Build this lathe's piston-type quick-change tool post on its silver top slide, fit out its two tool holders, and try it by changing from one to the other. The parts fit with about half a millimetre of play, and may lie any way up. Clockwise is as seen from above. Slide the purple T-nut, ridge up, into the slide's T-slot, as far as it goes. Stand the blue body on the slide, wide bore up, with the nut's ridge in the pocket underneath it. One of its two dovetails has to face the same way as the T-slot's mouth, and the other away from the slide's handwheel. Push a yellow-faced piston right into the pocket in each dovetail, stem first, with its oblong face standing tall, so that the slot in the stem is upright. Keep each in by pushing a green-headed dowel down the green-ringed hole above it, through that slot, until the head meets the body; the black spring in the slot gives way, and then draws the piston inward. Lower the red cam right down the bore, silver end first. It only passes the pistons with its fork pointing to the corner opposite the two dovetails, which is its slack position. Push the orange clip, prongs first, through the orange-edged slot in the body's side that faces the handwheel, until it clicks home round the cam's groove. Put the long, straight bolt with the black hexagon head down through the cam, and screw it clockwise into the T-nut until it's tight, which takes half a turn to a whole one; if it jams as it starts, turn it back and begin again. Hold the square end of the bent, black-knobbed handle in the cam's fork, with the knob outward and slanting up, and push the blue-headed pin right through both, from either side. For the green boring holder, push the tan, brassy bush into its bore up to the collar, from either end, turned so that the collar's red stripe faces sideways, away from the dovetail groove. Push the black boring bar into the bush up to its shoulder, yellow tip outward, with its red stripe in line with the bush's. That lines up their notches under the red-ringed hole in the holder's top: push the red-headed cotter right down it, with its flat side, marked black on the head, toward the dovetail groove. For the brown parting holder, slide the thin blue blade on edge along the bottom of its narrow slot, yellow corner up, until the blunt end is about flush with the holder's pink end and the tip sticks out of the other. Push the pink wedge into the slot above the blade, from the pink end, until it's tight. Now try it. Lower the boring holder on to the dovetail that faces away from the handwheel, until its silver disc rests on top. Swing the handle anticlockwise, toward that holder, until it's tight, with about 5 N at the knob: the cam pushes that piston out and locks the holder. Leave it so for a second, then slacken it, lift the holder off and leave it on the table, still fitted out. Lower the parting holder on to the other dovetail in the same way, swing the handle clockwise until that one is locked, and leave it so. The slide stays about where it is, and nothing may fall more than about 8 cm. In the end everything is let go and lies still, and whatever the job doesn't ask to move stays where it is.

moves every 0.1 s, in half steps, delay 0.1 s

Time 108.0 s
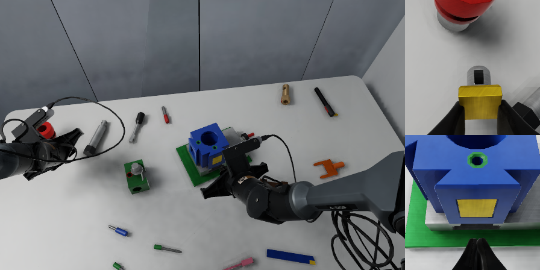C556 R516666326471571564591500541000 L412668341485583554574474562026

L553484553522548519490
L560484552520546517490
L566486549520546515490
L571486546520548515490
L575486540520550515490
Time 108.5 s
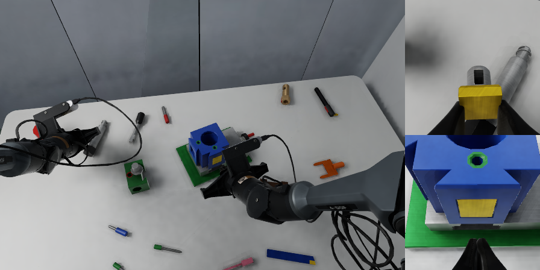C556 R516666326471571564591500541000 L420666350493575566591478534026

L580486537520552513490
L585486531521552511490
L589486526521552509490
L592488520521552509490
L595488515521552507490
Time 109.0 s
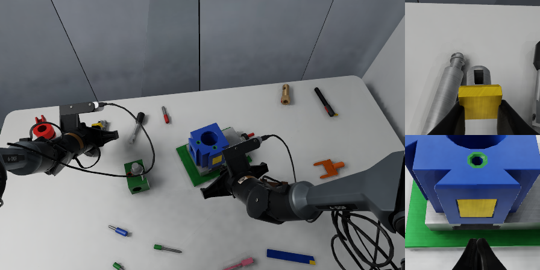C556 R516666326471571564591500541000 L434664355510568573599485501026

L598490509519552507490
L598490503520552505490
L601490495518552502490
L602490489518552502490
L601492483516554500490
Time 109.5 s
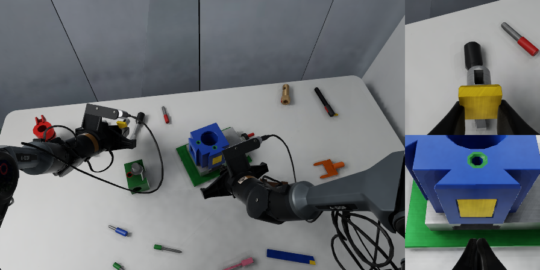C556 R516666326471571564591500541000 L450664355531561573594491468025

L602492477516554500490
L601494469514554498490
L600496463515554496490
L597498456515554496490
L593498450513554494490
